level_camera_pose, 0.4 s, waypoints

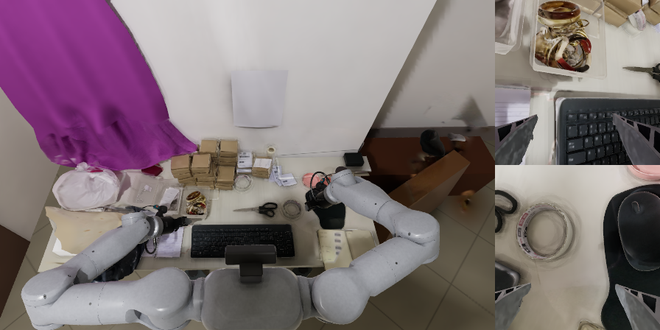R 286 1155 562, -26 96 12, 91 20 37, 74. L -258 1138 475, 45 80 39, 87 -49 0, 67. Camera 1246, 0 83 56, 100 0 0
R571789390474596512591520537074 L436784369545580539587451500067

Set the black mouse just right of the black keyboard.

R577790402488599505587508548076 L434781369545580540587451500068
